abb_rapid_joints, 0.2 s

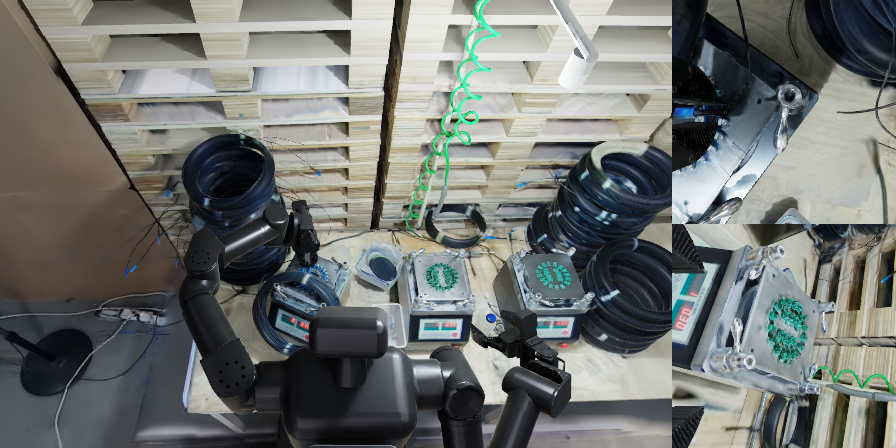R joints 37 -9 -59 -139 -8 42 70, 264 -439 331, 75 31 -58, 37 -93 -2, 105. L joints -91 33 -100 -81 171 30 76, 486 118 301, 0 0 -100, 20 -98 0, 15. Camera -197 29 1518, 57 -1 -82, -1 -100 0
T_ROB_R: MoveAbsJ [36.8,-9.1,-58.8,-139.1,-8.1,42.4,70.4], vmax, fine, tool0;
T_ROB_R: g_MoveTo 105.2;
T_ROB_L: MoveAbsJ [-91.2,33.2,-99.9,-80.9,171.5,29.7,76.3], vmax, fine, tool0;
T_ROB_L: g_MoveTo 15.1;

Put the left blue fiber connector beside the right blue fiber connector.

T_ROB_L: MoveAbsJ [-90.7,33.0,-100.1,-80.2,170.8,29.9,75.6], vmax, fine, tool0;
T_ROB_L: g_MoveTo 14.4;
